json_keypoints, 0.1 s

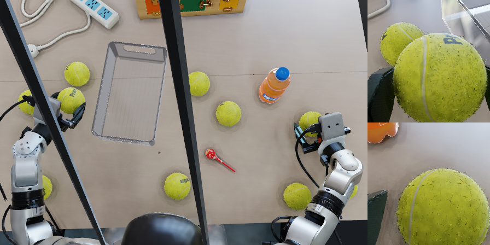R 380 -309 40, 78 31 -54, 39 -92 3, 82. L 338 296 90, 88 -24 -42, -28 -96 -4, 62. Camera 98 -16 932, 25 3 -97, 13 -99 0
{"right": {"points": [285.8, -346.6, 104.9, 359.9, -262.5, 38.2, 399.5, -356.3, 41.8]}, "left": {"points": [232.5, 325.0, 139.4, 326.1, 256.6, 88.0, 349.3, 335.3, 91.0]}}

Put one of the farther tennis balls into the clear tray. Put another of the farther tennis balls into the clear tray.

{"right": {"points": [283.3, -348.6, 94.7, 357.8, -266.4, 27.7, 396.4, -356.2, 32.0]}, "left": {"points": [232.5, 324.9, 139.4, 328.6, 265.1, 88.3, 346.8, 326.8, 90.6]}}
